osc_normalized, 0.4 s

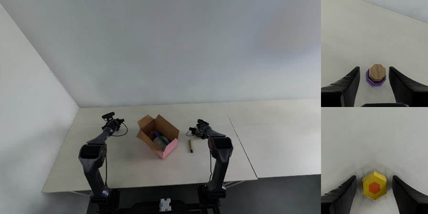R 410 -337 18, 22 -15 -97, -56 -83 0, 55. L 487 348 111, 58 30 -76, 44 -90 -1, 46. Camera -76 10 987, 64 -4 -77, -4 -100 2

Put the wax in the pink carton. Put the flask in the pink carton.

[0.000, 0.000, 0.000, 0.001, 0.001, 0.001, -0.12, 0.000, 0.002, -0.001, 0.000, 0.000, 0.000, 0.09]
